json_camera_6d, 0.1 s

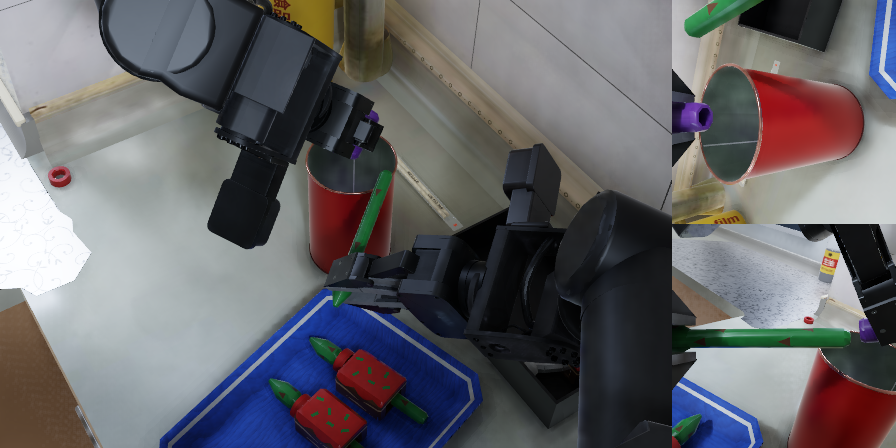R 13 51 855, -79 -1 61, 52 52 68, 18. L 20 -89 934, 37 8 93, -84 -40 37, 19. Camera 829, 0 -65 -76
{"right": {"position": [0.013, 0.051, 0.855], "rotation": [0.326, -0.853, 0.408, 0.519, 0.523, 0.677], "gripper": 0.018}, "left": {"position": [0.020, -0.089, 0.934], "rotation": [-0.402, 0.913, 0.078, -0.839, -0.400, 0.369], "gripper": 0.019}}

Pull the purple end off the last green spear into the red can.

{"right": {"position": [0.013, 0.051, 0.855], "rotation": [0.326, -0.853, 0.408, 0.519, 0.522, 0.677], "gripper": 0.000}, "left": {"position": [0.013, -0.087, 0.937], "rotation": [-0.419, 0.903, 0.090, -0.833, -0.422, 0.359], "gripper": 0.000}}
